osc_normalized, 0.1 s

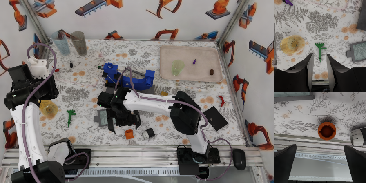R 120 44 79, 2 -2 -100, 17 -99 2, 95. L 237 355 228, 69 -3 -72, 3 -100 7, 25. Camera -172 7 954, 49 -2 -87, -1 -100 2

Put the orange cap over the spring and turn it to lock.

[0.001, -0.003, -0.003, -0.005, 0.002, -0.001, -1.00, 0.001, 0.002, 0.002, 0.000, 0.000, 0.000, 0.49]
